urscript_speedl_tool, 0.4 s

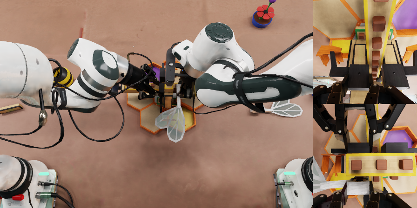R 77 871 390, -21 98 0, 4 1 100, 39. L -1 873 395, 71 71 -3, 5 0 100, 38. Camera 1042, -1 93 36, 100 2 0

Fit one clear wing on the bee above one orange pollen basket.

speedl(in_tool([0.009, 0.001, 0.002, 0.00, 0.00, 0.00]), a=5) # right
rq_move(255) # right
speedl(in_tool([0.000, 0.000, 0.000, 0.00, 0.00, 0.00]), a=5) # left
rq_move(254) # left
